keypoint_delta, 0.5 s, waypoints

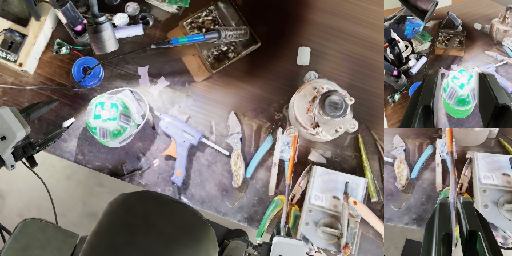R 149 937 -25, 17 56 81, 98 -1 -19, 5. L -194 814 145, 76 33 55, 58 1 -81, 31. Camera 1017, 0 99 15, 100 0 0

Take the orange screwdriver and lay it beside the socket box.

R507492511471501499461502507 L527503510503517466522515466
